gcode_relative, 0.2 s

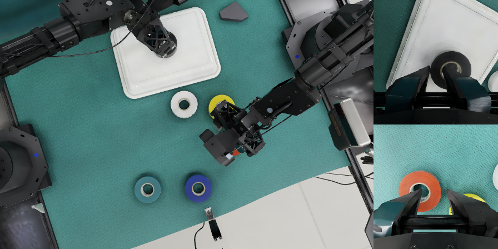R -132 -120 21, -10 27 -96, 94 35 0, 44. L 182 -39 73, 9 -27 -96, -94 -33 0, 21. Camera -124 -6 719, 9 -3 -100, -36 -93 0

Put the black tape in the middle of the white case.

T1 G91 G1 X-0.3 Y-0.4 Z0.2 A0.0 B0.0 C0.0 S44.4
T2 G91 G1 X-0.2 Y-0.4 Z0.5 A0.0 B0.0 C0.0 S0.0
